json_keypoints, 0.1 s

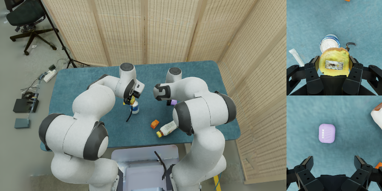R 499 -186 86, -1 0 -100, -99 13 1, 85. L 451 77 188, -1 1 -100, -91 41 2, 57. Camera -110 2 1204, 50 -1 -87, -2 -100 -1
{"right": {"points": [500.0, -186.0, 206.1, 551.0, -192.6, 85.6, 447.0, -178.8, 86.5]}, "left": {"points": [452.9, 76.7, 308.2, 416.2, 93.2, 188.8, 486.3, 61.7, 187.6]}}

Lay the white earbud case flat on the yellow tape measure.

{"right": {"points": [508.5, -208.2, 190.1, 559.8, -216.5, 69.9, 455.9, -201.2, 70.4]}, "left": {"points": [463.8, 76.0, 303.8, 447.0, 83.4, 183.8, 480.7, 68.2, 183.8]}}
